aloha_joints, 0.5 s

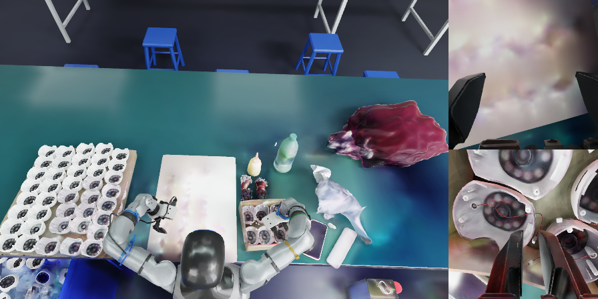R joints -100 -76 130 21 22 -30 53, 250 -283 61, -7 6 -100, 90 44 -4, 13. L joints -111 84 -125 2 -44 -9 -68, 237 177 99, -15 -44 -89, -97 24 5, 81. Camera -148 -29 1180, 57 -1 -82, 1 -100 2
[-1.940, 1.473, -2.180, 0.027, -0.768, -0.156, -1.187, 0.99, -1.747, -1.329, 2.261, 0.359, 0.392, -0.531, 0.932, 0.16]

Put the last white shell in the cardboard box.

[-1.940, 1.473, -2.180, 0.027, -0.768, -0.156, -1.187, 1.00, -1.852, -1.393, 2.254, 0.330, 0.432, -0.547, 1.061, 0.15]
